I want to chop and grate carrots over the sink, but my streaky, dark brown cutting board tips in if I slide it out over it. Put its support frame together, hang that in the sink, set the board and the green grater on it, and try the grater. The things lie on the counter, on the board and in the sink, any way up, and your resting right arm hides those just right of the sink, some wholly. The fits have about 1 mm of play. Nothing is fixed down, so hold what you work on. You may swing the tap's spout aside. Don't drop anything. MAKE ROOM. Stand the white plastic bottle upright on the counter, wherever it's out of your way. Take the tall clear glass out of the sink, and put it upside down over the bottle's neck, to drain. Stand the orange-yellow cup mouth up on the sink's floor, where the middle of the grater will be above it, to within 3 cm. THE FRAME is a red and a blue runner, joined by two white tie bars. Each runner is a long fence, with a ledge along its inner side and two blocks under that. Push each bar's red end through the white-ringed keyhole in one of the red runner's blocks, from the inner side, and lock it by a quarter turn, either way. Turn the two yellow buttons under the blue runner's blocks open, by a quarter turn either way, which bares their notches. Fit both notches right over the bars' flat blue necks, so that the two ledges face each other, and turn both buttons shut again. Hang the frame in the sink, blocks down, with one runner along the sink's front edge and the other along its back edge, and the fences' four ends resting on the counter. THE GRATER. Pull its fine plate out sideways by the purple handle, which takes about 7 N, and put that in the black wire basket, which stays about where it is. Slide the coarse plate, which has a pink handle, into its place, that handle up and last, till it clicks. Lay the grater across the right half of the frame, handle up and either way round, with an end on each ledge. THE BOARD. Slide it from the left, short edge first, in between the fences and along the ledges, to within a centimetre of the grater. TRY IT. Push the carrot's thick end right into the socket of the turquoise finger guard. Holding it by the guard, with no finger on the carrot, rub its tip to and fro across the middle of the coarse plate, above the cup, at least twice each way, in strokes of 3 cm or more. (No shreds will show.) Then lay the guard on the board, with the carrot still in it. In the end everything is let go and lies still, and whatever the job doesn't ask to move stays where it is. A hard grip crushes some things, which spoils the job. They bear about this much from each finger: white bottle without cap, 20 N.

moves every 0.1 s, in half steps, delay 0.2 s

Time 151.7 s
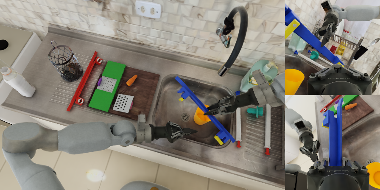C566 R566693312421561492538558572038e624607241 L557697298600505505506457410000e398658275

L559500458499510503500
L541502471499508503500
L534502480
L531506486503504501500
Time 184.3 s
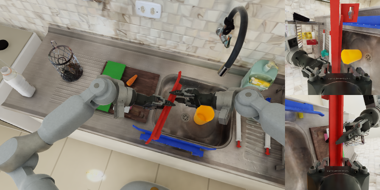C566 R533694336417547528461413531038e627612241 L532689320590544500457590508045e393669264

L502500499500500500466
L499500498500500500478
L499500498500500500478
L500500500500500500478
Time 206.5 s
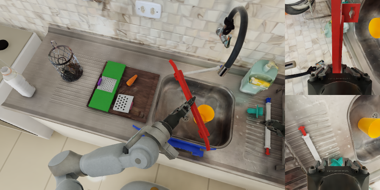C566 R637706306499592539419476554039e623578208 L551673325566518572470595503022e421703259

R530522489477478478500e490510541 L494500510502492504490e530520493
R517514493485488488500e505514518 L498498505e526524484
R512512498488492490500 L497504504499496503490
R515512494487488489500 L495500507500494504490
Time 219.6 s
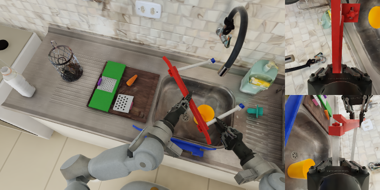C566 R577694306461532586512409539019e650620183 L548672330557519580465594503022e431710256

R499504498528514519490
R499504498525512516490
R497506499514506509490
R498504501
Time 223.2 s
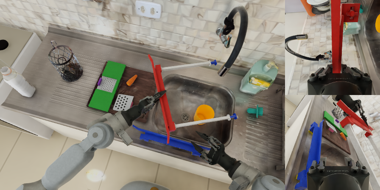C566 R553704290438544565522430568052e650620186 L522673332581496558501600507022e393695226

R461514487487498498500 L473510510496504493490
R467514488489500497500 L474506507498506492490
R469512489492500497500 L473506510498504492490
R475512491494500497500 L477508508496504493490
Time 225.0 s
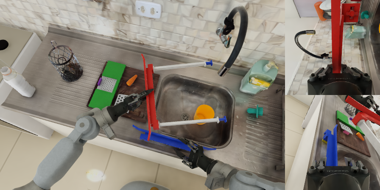C566 R537710284440558556521444580052e645615210 L510675334586486550514599504022e390692222

hold
R495518507498502501500
R491532514
R492536515499502498500
R497520511
R495516507
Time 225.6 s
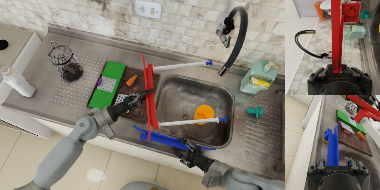C566 R535714286441558556522445581052e644616215 L510675334586486550514599504022e390692222

R494516510
R496518509
R497514508
R496512509
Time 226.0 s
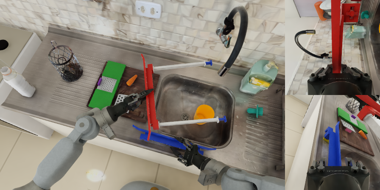C566 R534718287441558556522445580052e642618220 L510675334586486550514599504022e390692222

R494512510
R496514509
R498510505
R500504504
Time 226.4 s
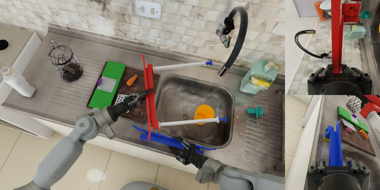C566 R533720288441559556521445580052e641619223 L510675334586486550514599504022e390692222

hold
hold
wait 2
R500500500500500500460
R500500500500500500460
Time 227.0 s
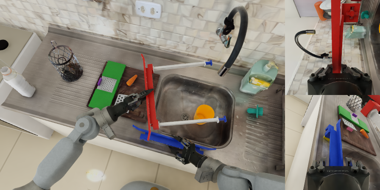C566 R532721289441559556522445580052e641620224 L510675334586486550514599504022e390692222

R500500500500500500460
R500500500498500501463
R500500500498500501463
R502500499500500500462
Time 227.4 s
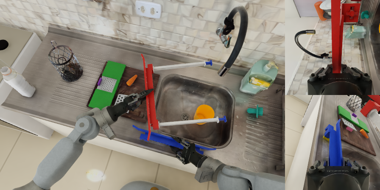C566 R532721289441558556522445580038e641620224 L510675334586486550514599504022e390692222

hold
hold
hold
hold
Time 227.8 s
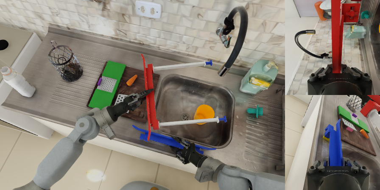C566 R532721289441558556522445581038e641620223 L510675334586486550514599504022e390692222

R512478501498502501490
R523456501496504502490
R545452508498508505490
R561462508497512508490
R573474509497516506490
R548478509498510505490
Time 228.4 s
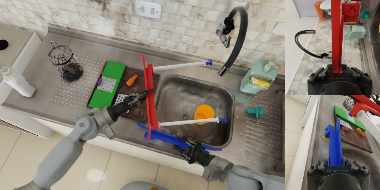C566 R539715289442559556526448582038e644617214 L510675334586486550514599504022e390692222

R546480510498510505490e517518434
R561480513497514504490e517526421
R575476522498518505490 Le494490506
R551478519500510504490 Le492490506
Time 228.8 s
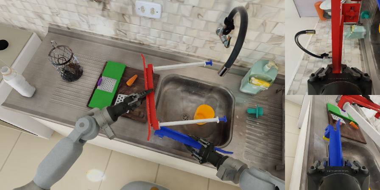C566 R550712289444559559535453581038e648619199 L510675334586486550514599504022e390692222

R551480519499512503490
R560476520499516503490
R572472525499520503490
R551480519499514503490
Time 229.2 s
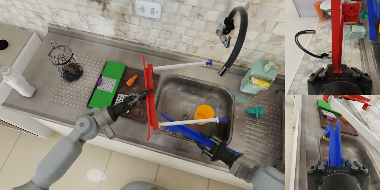C566 R559709291447559562542455579038e650622187 L510675334586486550514599504022e389691223

R548476522502516499490
R557472526501522497490
R564460532502524499490
R539470522503514501490e500518478
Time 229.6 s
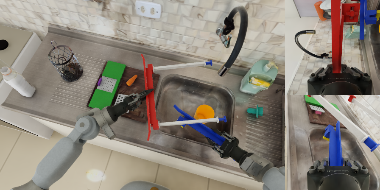C566 R572705294456560567554457573038e650626178 L510675334586486550514599504022e389691223

R539466527505518497490e501512488
R547464529503526494490
R543458529504524495490
R537452532506522494490
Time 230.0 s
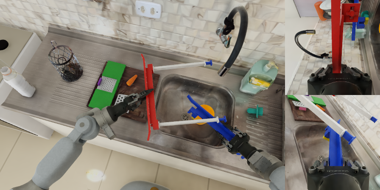C566 R582699299468560574564456563038e650628174 L510675334586486550514599504022e389691223

R542446537506526490490 Le494492506
R530452532506520490490 Le494490506
R526450532509520491490
R536446533508526489490
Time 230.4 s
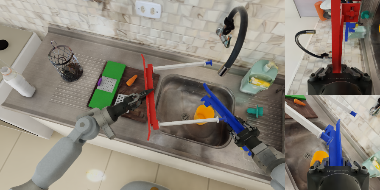C566 R590691305485559579572452550038e650625177 L510675334586485550514599504022e389690223

R527452529506520490490e489440544
R522450534506522490490e482426555 L506506490
R537444539506530486490 L512510480500502500490
R522452534507520487490 L512508480
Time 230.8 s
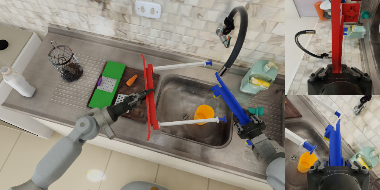C566 R596683310502557582577447535038e649616185 L510675334586486550514599504022e389690223

R505456531505520488490 L520510469498504501490
R500460530502528487490e441402594 L528518458496506502490
R491460530505518488490e437402574 L524514465
R488472520503510489490 L523508474
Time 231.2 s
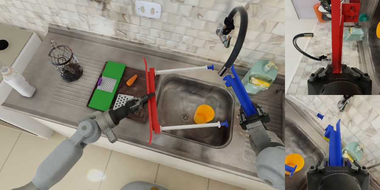C566 R600676315522555581578441519038e644605198 L513678329587487548513599503022e389690221

R487486509501510493490 L525506478502498499490
R479484511502508495490e448444539 L527506474
R481486510501506497490e446444531 L522502482503498496490
R489482510502504495490 L518500486
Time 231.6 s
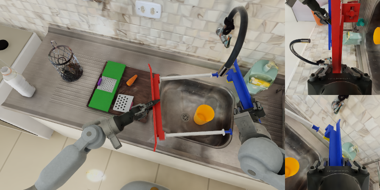C566 R598672318532553579576437511038e635592209 L517680325587488548513599502022e389691219

R493486508503504496490 L516502487
R492490506503504496490e465470516 L512498489
R490490507e462466513 L511498490
R492488506503502496490 L511498490501498497490
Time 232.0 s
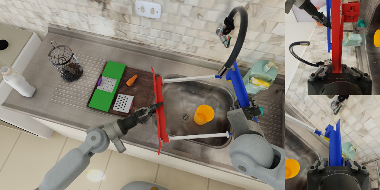C566 R595671318536552577576436508038e626584215 L521682322586486549514599503022e392694218

R494490506501504497490 L511500490
R494490506 L511500490
R495490507e482486505 L504498495
R498492505e485488501 L504496498
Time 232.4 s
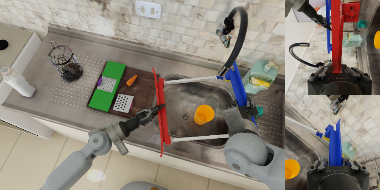C566 R594671319539552576575435507038e621579217 L522682320586485549515599504022e393695217

R500492504 L502496499
R500494504 L502496499
R497494504 L502496499
R497496504 L502496499
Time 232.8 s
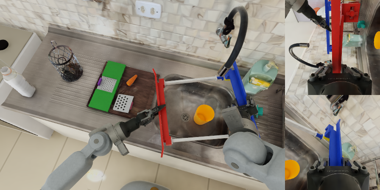C566 R593670319539552576575434506038e619578217 L523682320586485549515599504022e393696216

R499496503 L502496499
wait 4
R495502498
R490506498500502500490
R488508499
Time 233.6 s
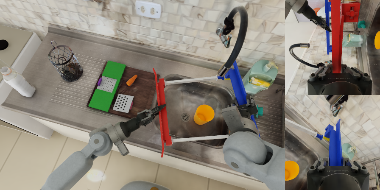C566 R593669319539551576575434506038e619577217 L523682320586485549515599504022e393696217

R488510499
R488510499497502499490e475488513
R490508498e474486511
R491506500
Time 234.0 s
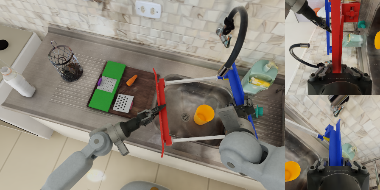C566 R591670319540551576575434505038e617577219 L523682320586485549515599504022e393696217

R492508497
R494508497
R494512497
R496518497
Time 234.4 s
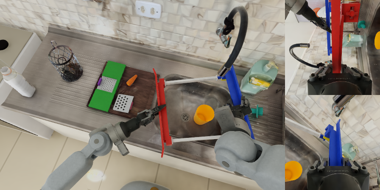C566 R589671319540552576575434505038e614575222 L523682320586485549515599504022e393696217

R496522497
R498520496
R498520496
R498522496
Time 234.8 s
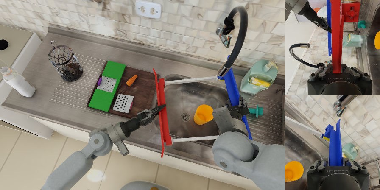C566 R588673320540551576575434505038e613576223 L523682320586485549515599504022e393696217

R500520496
R502516495
R498512496
R496512497
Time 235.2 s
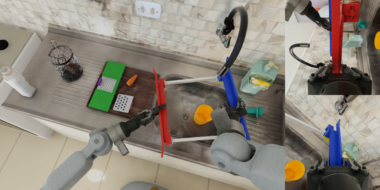C566 R588676320540551576575434505038e613577225 L523682320586485549515599504022e393696217

R496510497
R498508496
R505506497e494496501
R511506499e499498498
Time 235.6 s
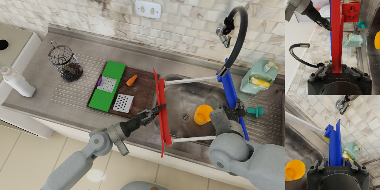C566 R588677319540552576575434505038e612577226 L523682320586485549515599504022e393696217

R511504499
R505506497
R501506497
R498508496
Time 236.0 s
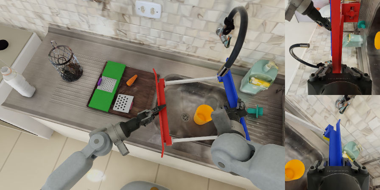C566 R589677320540551576575434505038e612577226 L523682320586485549515599504022e393696217

R496512497
R498516496
R500520496
R500518496
R500522496
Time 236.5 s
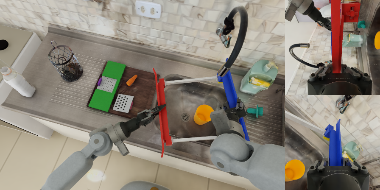C566 R589678320541551576575434505038e612577227 L523682320586485549515599504022e393696217

R500522496
R500518496
R498512496
R498508496
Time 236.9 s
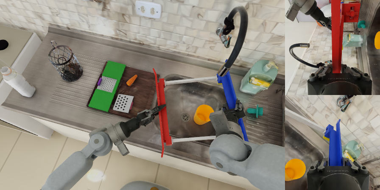C566 R589681320541551576575434505038e612578229 L523682320586485549515599504022e393696217

R498508496
R498508496
R498508496
R498506496
R499504498
R497504499
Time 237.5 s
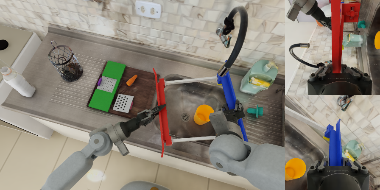C566 R589682319541551576575434505038e612579229 L523682320586485549515599504022e393696217

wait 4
R497500499500500500520
R497500499500500500520
R500500500500500500518
R504498500500502500506
R504498500
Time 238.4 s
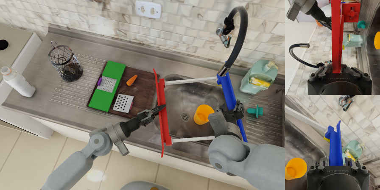C566 R588682319540552576575434506054e612579229 L523682320586485549515599504022e393696217

R504498503
R504498503
hold
hold
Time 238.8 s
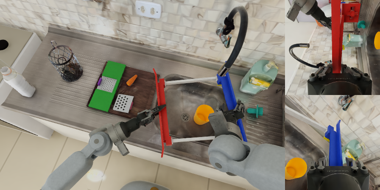C566 R589682319541552575575434505057e612578229 L523682320586485549515599504022e393696217

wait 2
R487482475
R473466453
R473470467
R487488489
hold
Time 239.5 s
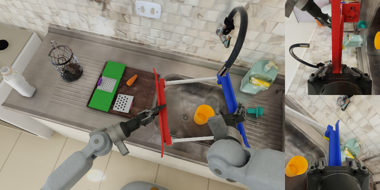C566 R586679314541552575575434505057e611576227 L523682320586485549515599504022e393696217

hold
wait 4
R503482514507494501460
R508462528513488500460
R517452532521482500460
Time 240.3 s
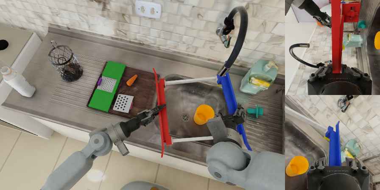C566 R585678313541552575575434505057e611576226 L523682320586485549515599504022e393696217

R521450532526478502473
R526460520525478505485
R526466511524478503500
R526474502524478503500
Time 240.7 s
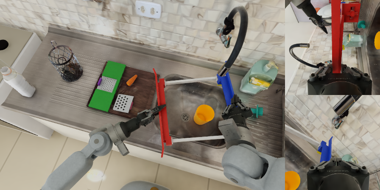C566 R587667322527537589574433505001e620578216 L523682320586485549515599504022e393696217

R526482498524478503500e566554436
R528488492522480504500e563560435
R527492490523480506500
R523492488524478503500 L496500500501502497490
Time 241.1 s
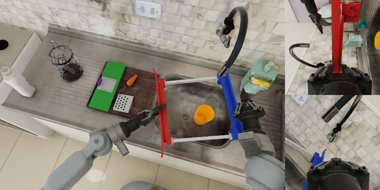C566 R591660324512521597573432506000e631585204 L523682320586485549515599504022e393696217

R526494489524478503500 L492502497501506497490
R527498486524480503500 L486510499500508496490
R526500484526480502500 L480512501501510493490
R519508481526480502500 L474508498499518489490
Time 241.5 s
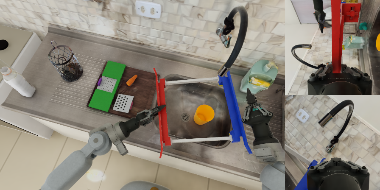C566 R593657323493502600574433506000e640596193 L523681319586483547517598504022e393695217

R520514478523480501500 L469502496499524485490
R518518470523480501500e525568480 L478482500496528484490
R523518466525482500500e525574480 L490472503493528486490e479464572
R522520473519488501500 L509468504493522488490e483462575
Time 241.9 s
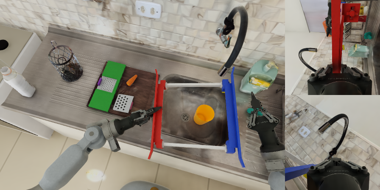C566 R594655319474479594573432505000e646607188 L518680317591473533528596500022e391693221

R517518484512494501500 L521478505493516490490
R508512489507496501500 L522484500492512493490
R507510492504496500500e507528487 L517484502494508494490e499486537
R505506493e505526484 L513490502495506496490e494478535
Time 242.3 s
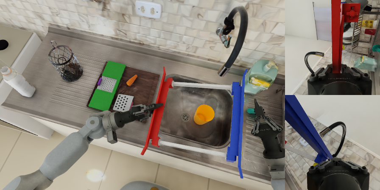C566 R597657314466467588573432503000e649617186 L519673317592466522536593492022e390689232

R506506494503498501500 L510498502495506496490
R500506496 L510500502496504493490
R504508498502498499500 L512498501495504491490
R503504496e503518492 L511498499496504493490e502492526
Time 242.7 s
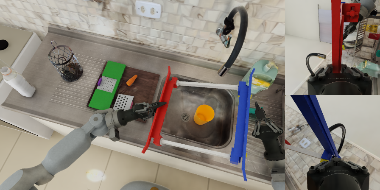C566 R597658313464465586574432502000e650621183 L522670317591462518540590486022e390688238

R503506496502498499500e503520489 L511498499498504492490e500484530
R503506496 L510502502497504495490
R504506498503500501500 L507506501
R502504499 L503504501
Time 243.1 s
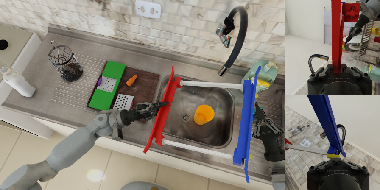C566 R597658312463463585573432502000e650623183 L525668317589457516546587483022e392688241

R500506500 Le497492508
Re501504493 Le497492508
L499504503
L499504503
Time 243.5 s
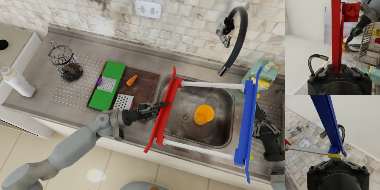C566 R598658312463462585574432501000e650624183 L525669316588456516547587482022e392688242

L498502501
hold
hold
hold
